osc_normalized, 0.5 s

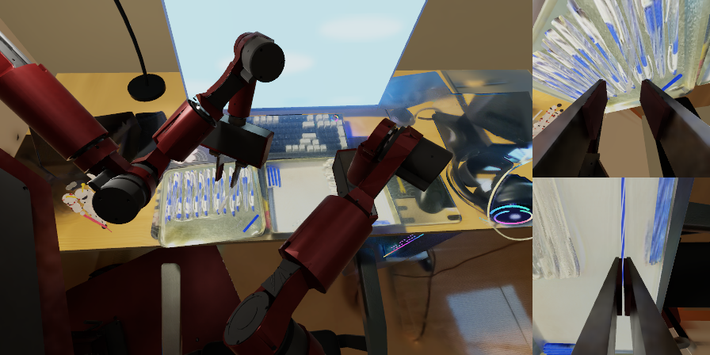R 582 -28 27, 9 -3 -100, -39 -92 -1, 1. L 353 156 72, -38 -29 -88, 62 -78 -1, 34. Camera 274 -154 614, 27 43 -86, 88 -47 4

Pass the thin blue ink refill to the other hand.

[0.001, -0.001, 0.131, 0.000, 0.000, 0.000, 1.00, 0.000, 0.000, 0.000, 0.000, 0.000, 0.000, 0.26]
